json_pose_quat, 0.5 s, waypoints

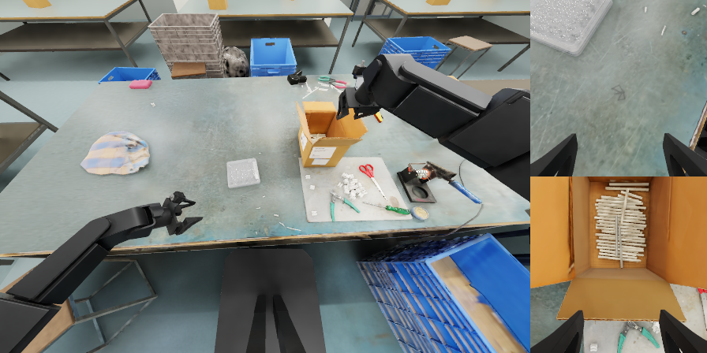R 648 -259 303, 30 0 -95, 3 -100 0, 58. L 380 274 111, 40 -58 -71, -82 -57 1, 66. Base. Camera 218 23 637, 50 0 -86, -1 -100 0
{"right": {"position": [0.648, -0.259, 0.303], "rotation": [0.000, -0.988, -0.013, -0.151], "gripper": 0.058}, "left": {"position": [0.380, 0.274, 0.111], "rotation": [0.180, 0.819, -0.429, 0.336], "gripper": 0.066}, "base": [0.000, 0.000, 0.000]}

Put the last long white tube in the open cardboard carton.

{"done": true}
